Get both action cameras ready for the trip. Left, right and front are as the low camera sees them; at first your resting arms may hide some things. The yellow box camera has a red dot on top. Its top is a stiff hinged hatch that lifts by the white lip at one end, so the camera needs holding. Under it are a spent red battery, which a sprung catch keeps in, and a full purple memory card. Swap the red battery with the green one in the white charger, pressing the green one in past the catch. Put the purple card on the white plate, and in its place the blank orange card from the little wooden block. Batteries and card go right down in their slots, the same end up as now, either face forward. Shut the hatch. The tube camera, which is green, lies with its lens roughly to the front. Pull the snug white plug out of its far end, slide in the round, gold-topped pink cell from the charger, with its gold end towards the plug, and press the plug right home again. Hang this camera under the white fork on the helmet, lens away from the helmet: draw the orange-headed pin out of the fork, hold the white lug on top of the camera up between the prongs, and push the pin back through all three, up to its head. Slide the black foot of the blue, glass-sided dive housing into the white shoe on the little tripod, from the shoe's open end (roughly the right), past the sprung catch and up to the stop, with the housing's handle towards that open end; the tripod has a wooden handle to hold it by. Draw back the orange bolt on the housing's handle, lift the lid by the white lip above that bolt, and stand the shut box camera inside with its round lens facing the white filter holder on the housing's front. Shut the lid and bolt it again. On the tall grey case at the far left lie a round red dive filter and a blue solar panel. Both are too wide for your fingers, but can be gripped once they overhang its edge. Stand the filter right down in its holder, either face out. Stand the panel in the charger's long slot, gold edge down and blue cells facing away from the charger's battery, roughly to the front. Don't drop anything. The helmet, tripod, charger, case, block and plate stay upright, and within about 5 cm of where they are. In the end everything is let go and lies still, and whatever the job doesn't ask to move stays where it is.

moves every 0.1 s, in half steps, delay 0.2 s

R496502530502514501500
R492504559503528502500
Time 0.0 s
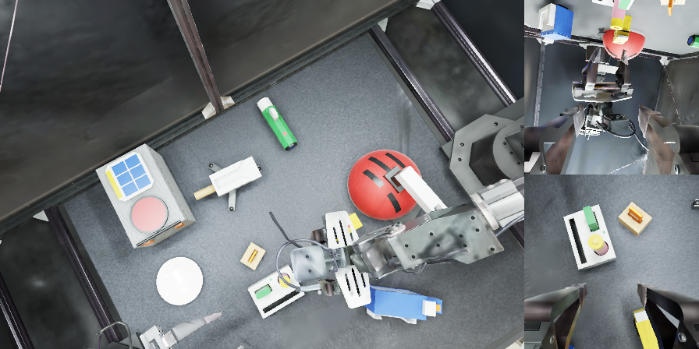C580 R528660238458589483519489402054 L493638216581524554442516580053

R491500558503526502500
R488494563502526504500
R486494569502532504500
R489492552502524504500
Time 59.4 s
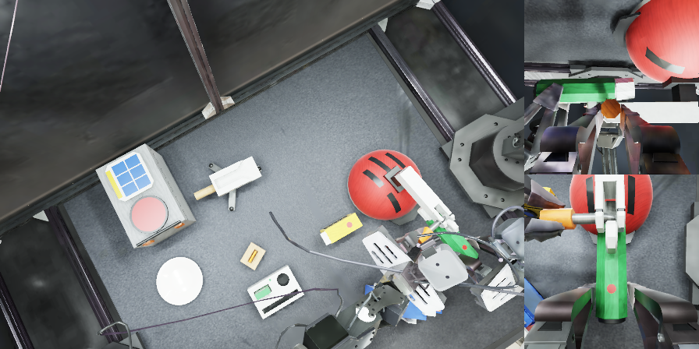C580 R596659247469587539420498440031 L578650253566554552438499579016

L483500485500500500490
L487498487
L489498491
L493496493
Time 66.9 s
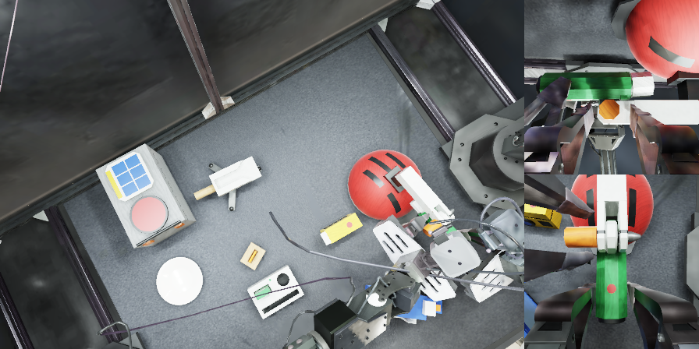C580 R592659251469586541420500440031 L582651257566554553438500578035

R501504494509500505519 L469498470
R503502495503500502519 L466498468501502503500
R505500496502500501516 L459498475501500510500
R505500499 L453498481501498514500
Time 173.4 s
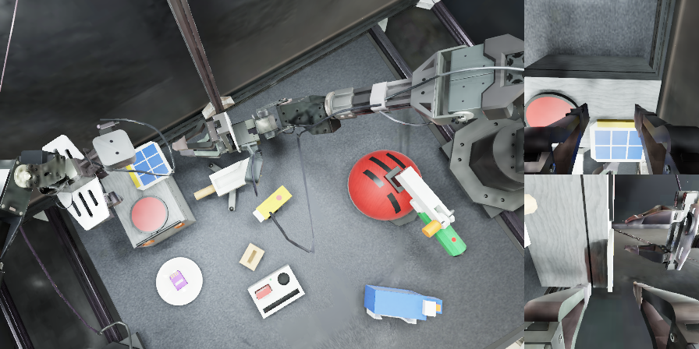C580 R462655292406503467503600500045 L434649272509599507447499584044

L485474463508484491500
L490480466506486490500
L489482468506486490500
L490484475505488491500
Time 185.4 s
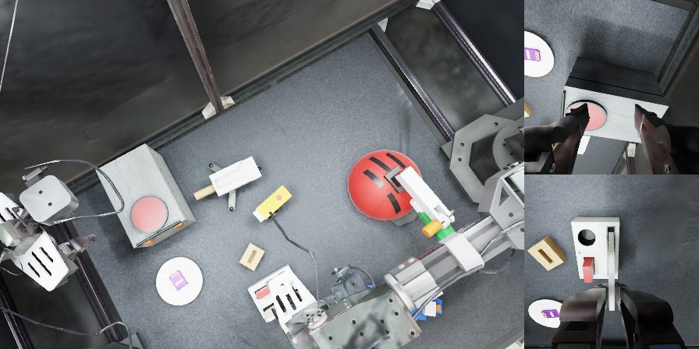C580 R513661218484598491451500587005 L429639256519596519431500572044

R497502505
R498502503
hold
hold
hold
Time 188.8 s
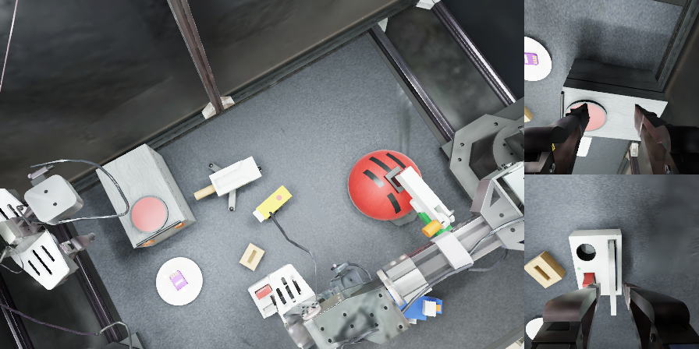C580 R515666220487599492454501589023 L430639257516597518436496577044

R523448488499540502500 L519506507501538522500
R524452487499540502500 L524506507501540522500
R524454487499542502500 L522506506501540522500
R523458488500542500500 L522508506501538522500
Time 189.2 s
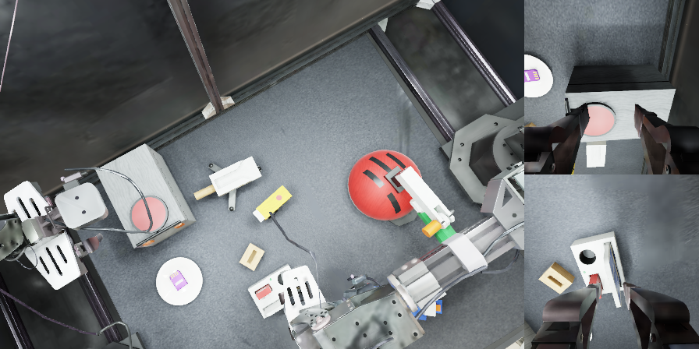C580 R517662221488599496471501596023 L432639257511598516450491586044

R524456487499542502500 L519506507503538523500
R526460488497544501500 L521506508503538523500
R528460489496544500500 L518510504501540522500
R530460490496542500500 L521516501498540522500
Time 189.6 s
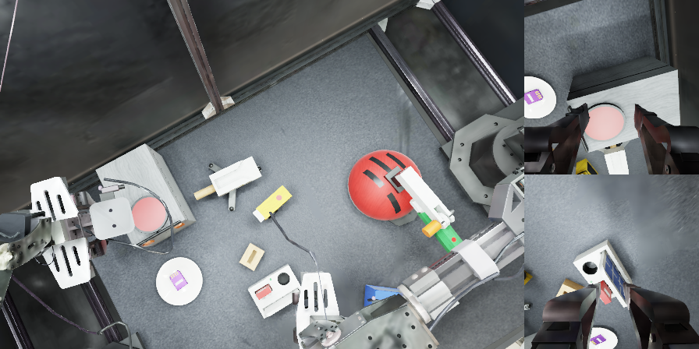C580 R521658221490599501503499600023 L436640258500599516476485596044

R531460491494542499500 L519516500500538523500
R531460488492544498500 L519514500500538523500
R541468490491542495500 L519516500497540524500
R549476488493542493500 L517516499497538524500
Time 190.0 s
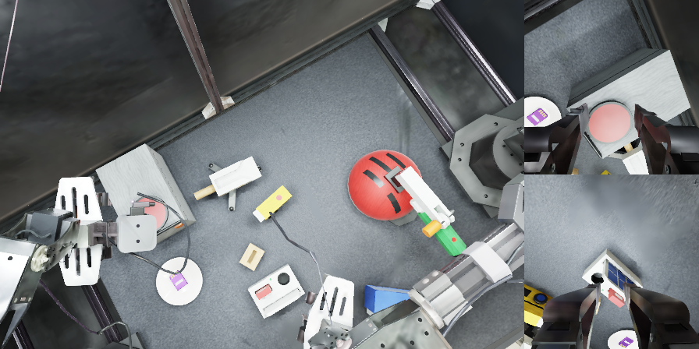C580 R526655221493600502531500595023 L439641259492598518501482598044

R549474488490542494500 L519516500497538524492
R545472488487542494500 L519514500497538524492
R548474490487542494500 L519516500496540526495
R551480489489542495500 L517516499496538526500
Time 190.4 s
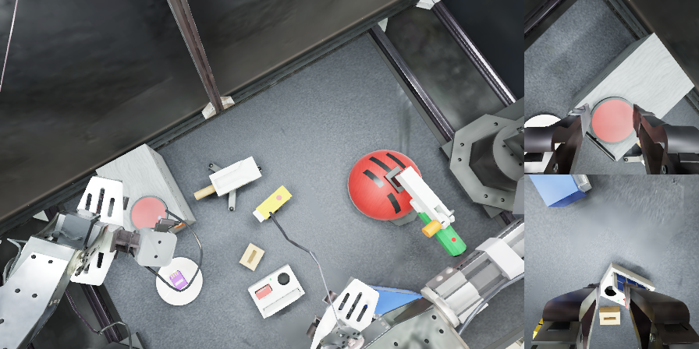C580 R531653220497600500553502585023 L442642260484597521522483596041

R555482487490542494500 L517516499496538526500
R553480486488540493500 L516516500496538526500
R551480489487542494500 L516514500496538526500
R548478490487542494500 L516514500498538527500
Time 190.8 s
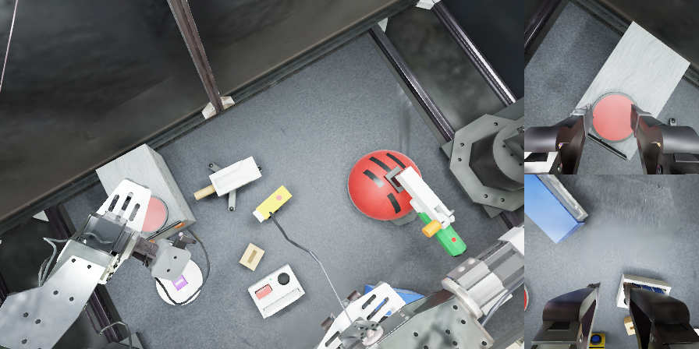C580 R539651220501600495574503567023 L445643261477594525545488588036

R545478488487542494500 L517514499497538528500
R542476488486544496500 L517514499495538527500
R546482490486544496500 L517516499495538527500
R551486489487542494500 L516514500495538527500
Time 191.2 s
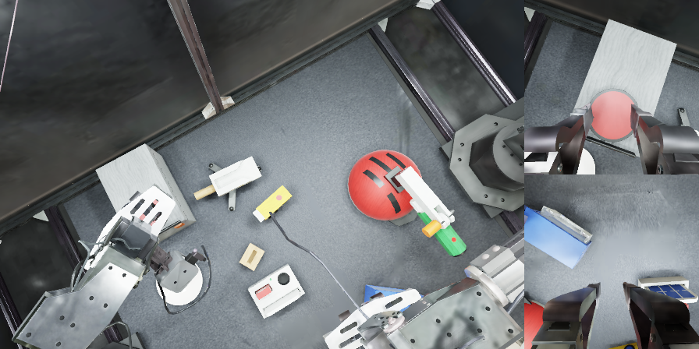C580 R547649219503599487591503541023 L449644262469590531567498574036

R555490487486542496500 L516514500497538528500
R555492487485542498500 L516514500496538530500
R549492488483542501500 L516514500496538530500
R544492489484542504500 L516512500496538530500
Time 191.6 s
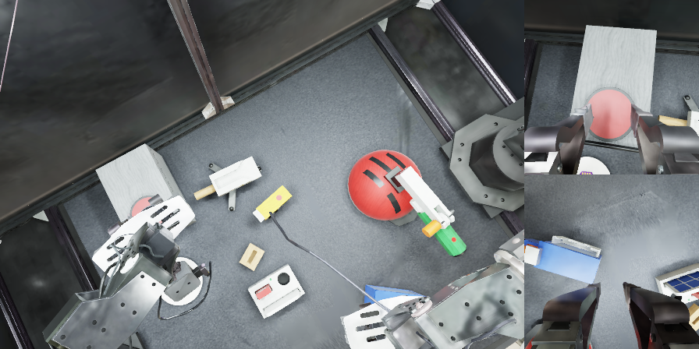C580 R554648218501598480599502514023 L452645263463585537581510558036

R548498490482542506500 L515512502496536530500
R553506490482540506500 L516514500495536532500
R553508490483540508500 L516512500495536532500
R550508491485540509500 L516512500495536532500
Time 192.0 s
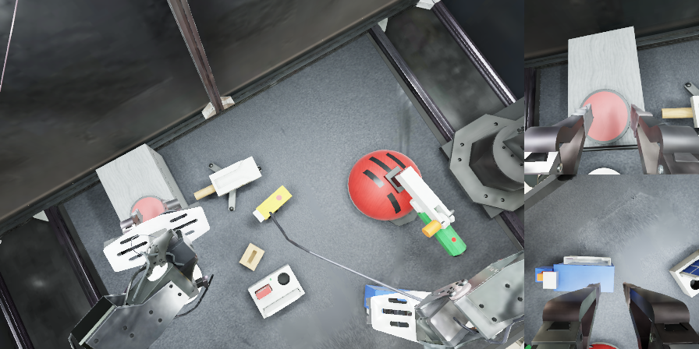C580 R561648218492596472599504487023 L455646264459580544589524539036

R547506491484540511500 L516512500496536533500
R546510493484540511500 L515510502496536533500
R545510495484538511500 L516512500496536533500
R546510493485538509500 L516510500496536533500
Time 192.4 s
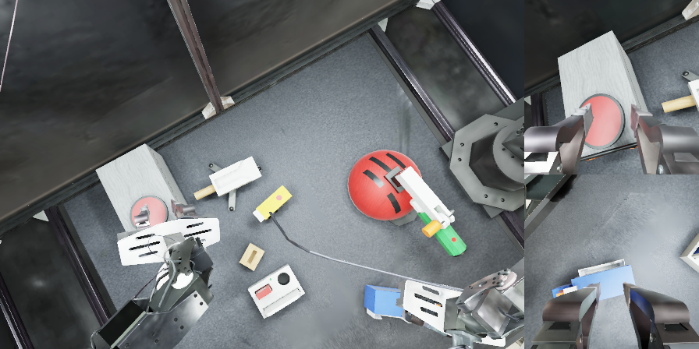C580 R568649217481593467593506464023 L458647265456575550590537522036

R546510493485538509500 L516512500495536535500
R545510495484536511500 L515510502495534535500
R545514495486536512500 L515512502496534537500
R544512497486536512500 L515510502496534537500
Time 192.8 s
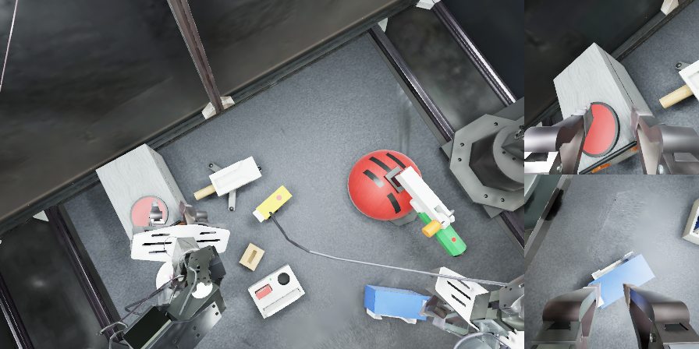C580 R575650216467588466579505439023 L461648266456568558585552503036

R545512495488534512500 L518512501496534537500
R546510498490532513500 L518512501496532537500
R537512497492532516500 L518512501496532537500
R525512497494534522500 L515514502498532538500
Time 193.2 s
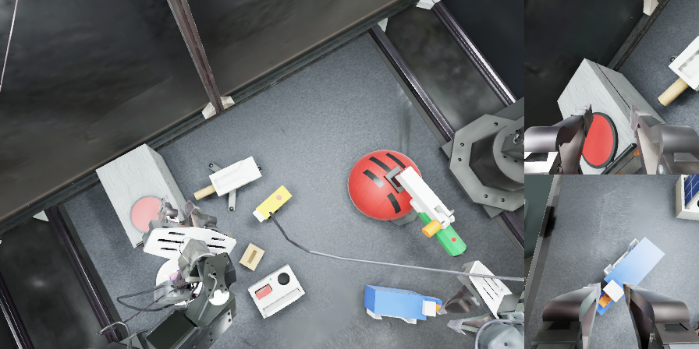C580 R584652216453582468556500417023 L465649268455560566571569485036

R520528498497532524500 L518514501498534538500
R522544502503532525500 L520516503497534540500
R522550502503532525522 L518518504497534540500
R521548504503532525522 L517522503496534537500
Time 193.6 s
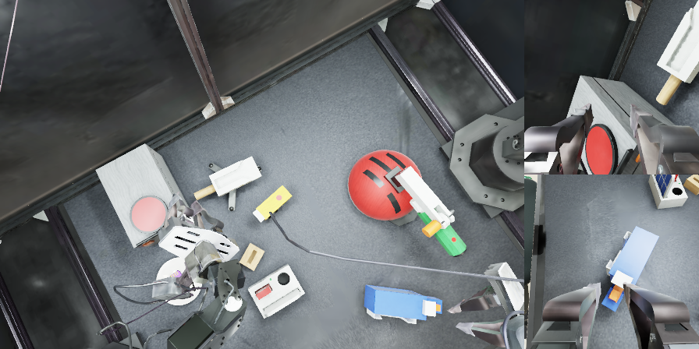C580 R588654215438575477534499406023 L468651269457553573553580473036

R521544501502532527512 L517530503496534537500
R520540498501534526500 L517540503498534538500
R519538495500530523500 L510546503498524529500
R515536495499526521500 L501546503499514521500
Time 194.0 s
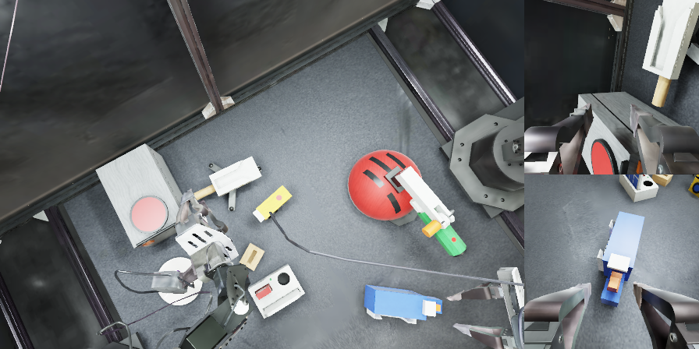C580 R591662216425565493511502401045 L472655270462547579532588463036

R511530497500522516500 L493542500499508513500
R510522499500514512500 L493530500498506511500
R503520499500508507500 L493524500499504509500
R497520501499504506500 L491522499500502507500
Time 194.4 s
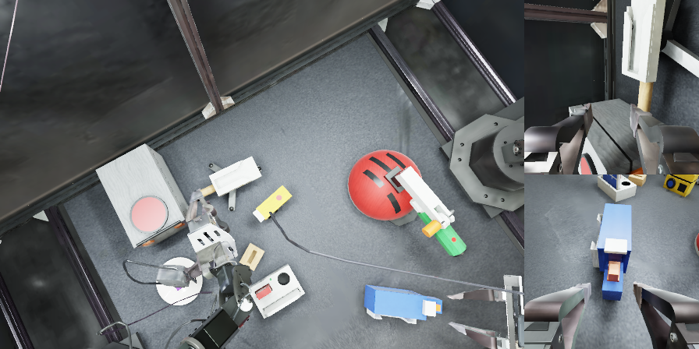C580 R593667216418557506494502400045 L473662271464544582521590461036

R496518500497504505500 L491520499
R493518500 L491518499
R493518500498504503500 L491516499
R490518501 L491516499500502504500
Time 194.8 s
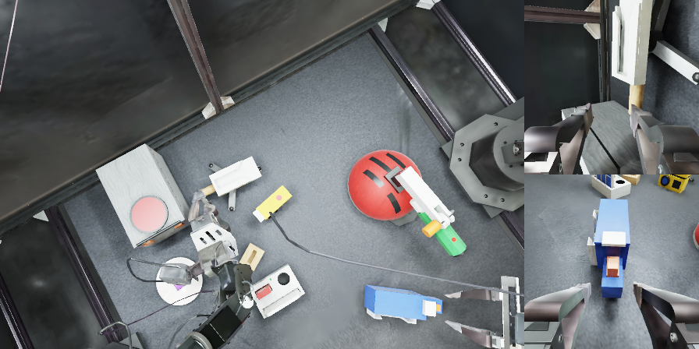C580 R593670216417555509490500400045 L473665272464544582521590461036

R491514499498504503500 L489514498
R493510500 L492510498
R497506501 L490508497500502507500
L490504497500502507500
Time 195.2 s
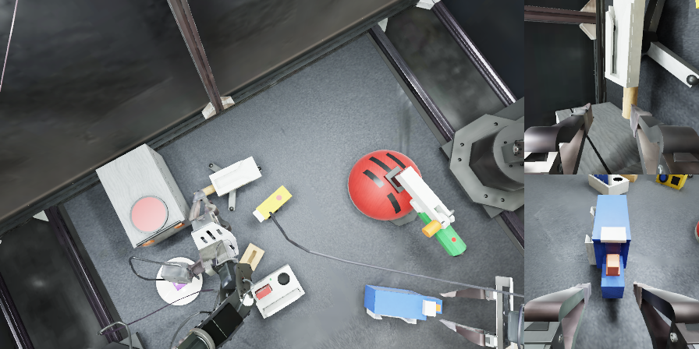C580 R592673216417555510488499401045 L473668272464545582522589461036

L490502497501502505500
L490500497500502507500
L490500497500502507500
L495500497
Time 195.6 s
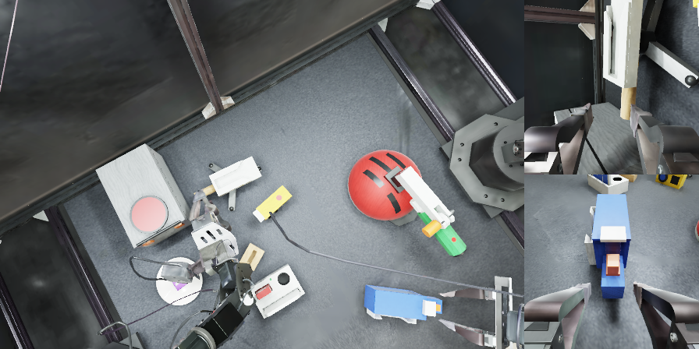C580 R592673216417555510487499401045 L473668272464544582521590461036

L497500498
hold
hold
hold
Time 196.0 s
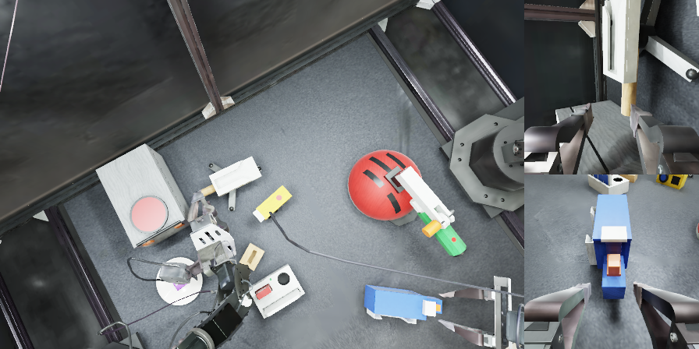C580 R592673216416554510487499401045 L472668272464543583519590461036

hold
R489508507 L499510506
R479514511503500499500 L500516512
R475518515 L500516516502498497500
R478514513 L502510515
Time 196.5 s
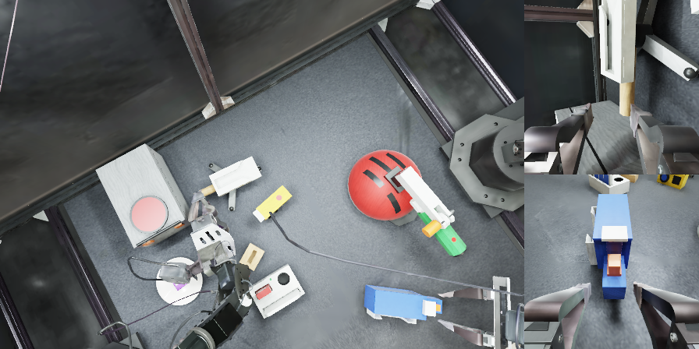C580 R591674216416554509488499401045 L472669272464543583517590461036

R481510507 L502508513
R485508502 L503510511500500496500
R485508502 L501510510
R485508502 L498510511
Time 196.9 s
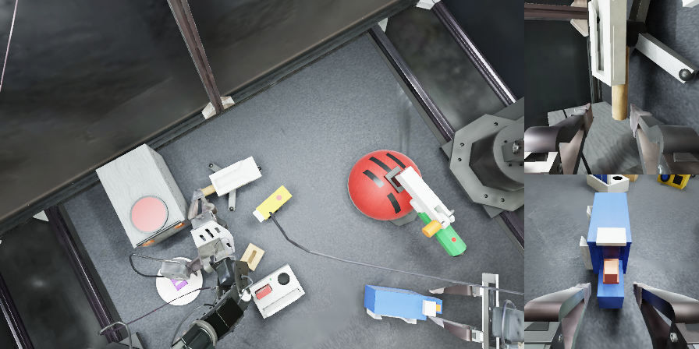C580 R588676217416554510488500401045 L471672273463543582518590461036

R483508501499502502500 L495510509501498498500
R484508500 L496514507
R490506501 L499508506
R495504501 L501500505
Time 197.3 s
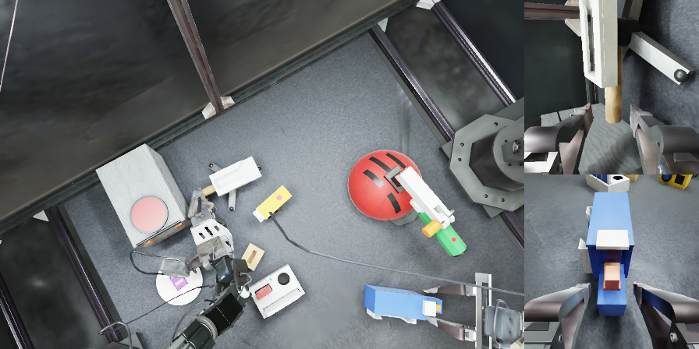C580 R585677217416553510487500401045 L471675274464544582517590460036

L501498505
L501496505
L501496505
L502498504
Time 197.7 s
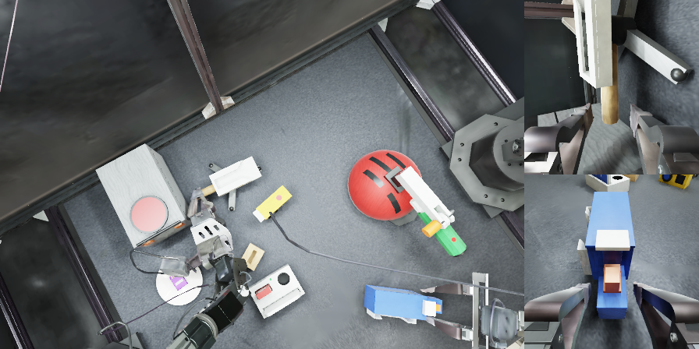C580 R584678217416553510487499401045 L470676274463543582517590460036

L505498503
L503498502
hold
hold
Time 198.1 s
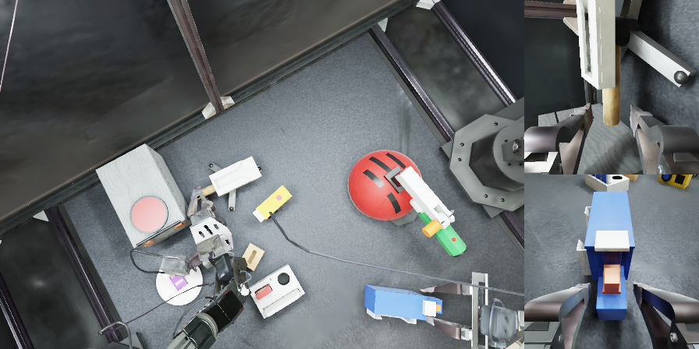C580 R584678217416553511487499401045 L470675274463543582518590461036

hold
R499494497498500499460 L500500500500500500464
R499488495496500500460 L500500500500500500464
R500458493494500499469 L500500500500500500478
R499428490493500500475 L498500499500500500485
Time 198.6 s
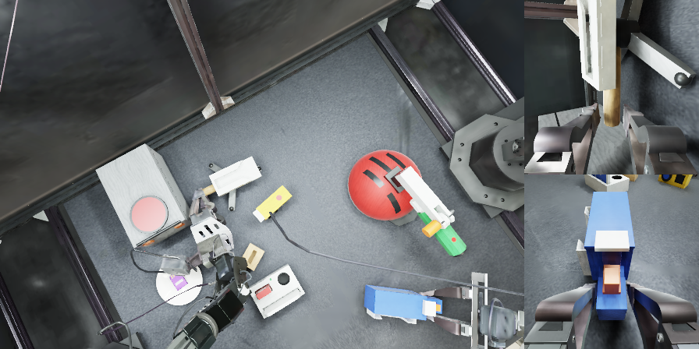C580 R584678217416553511487499401028 L470675274464543582518590461019

R500416488495500501475 L500500500500500500485
R500412493495500501475 L500500500500500500485
R500406493
R500402496
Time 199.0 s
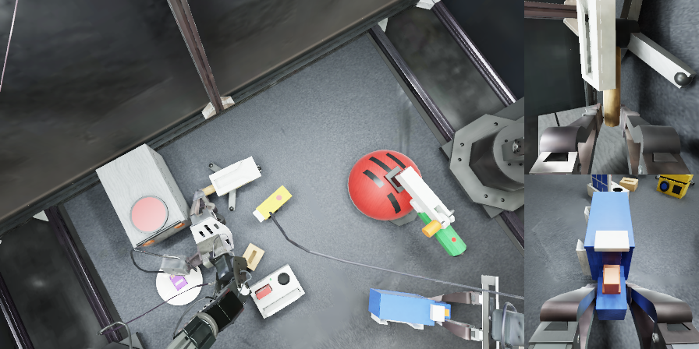C580 R584669217416554510487498401026 L470675274464544582518590461016

R490410513497498501490
R480418530497494501490
R472426539499492502490
R461450553499490502490
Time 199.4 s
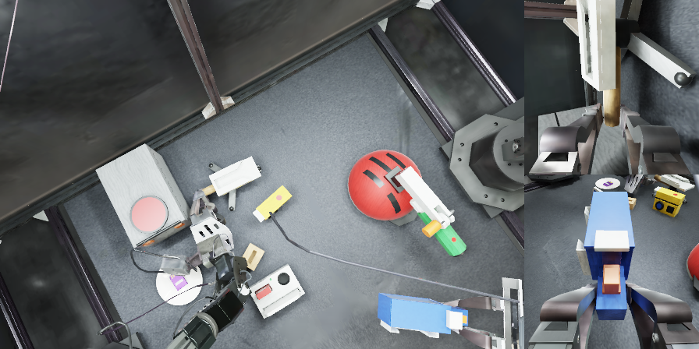C580 R583654218416554509488497401026 L470675274464544582518590461016

R455470559499488502490
R450480563499486502490
R464486544499488502490
R466490545501488503490
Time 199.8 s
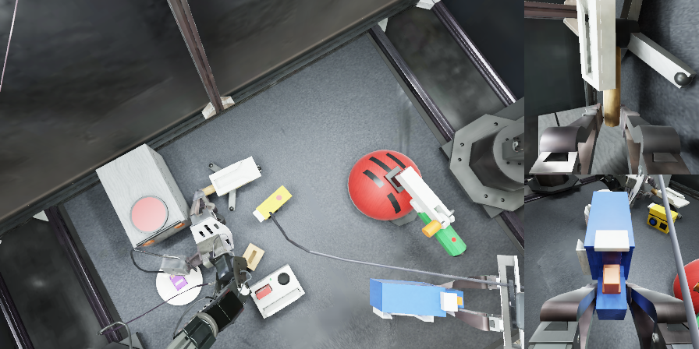C580 R577647228416554504493497400026 L470675274464544582518590461016

R462490552501486503490
R452488560501484503490
R463490545501488503490
R464492544501488503490
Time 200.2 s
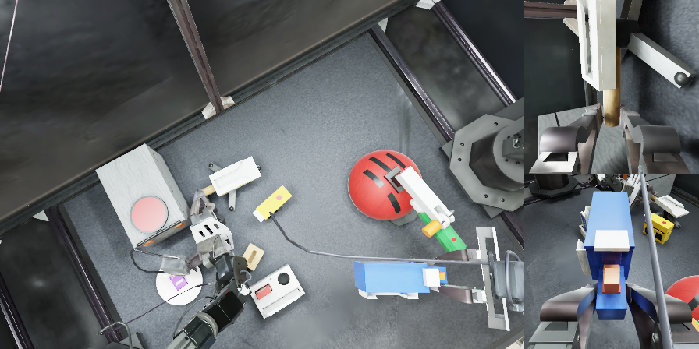C580 R570646237416554498500497400026 L470675274464544582518590461016

R461492549501484503490
R452490560501486503490
R464492544501490503490
R465494542502488501490
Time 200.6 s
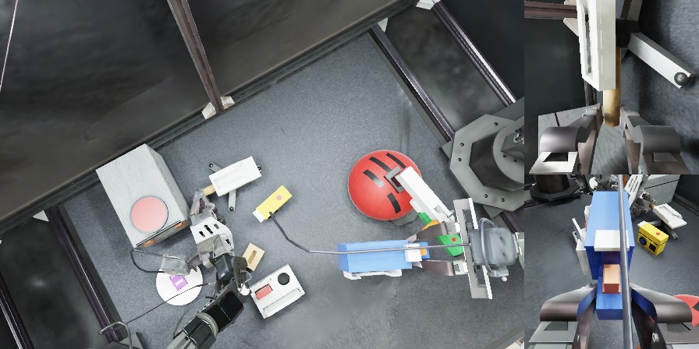C580 R563644247416553492507496400026 L470675274464544582518590461016

R461492544503484502490
R451490561501486503490
R466492545501490503490
R464494539500488500490
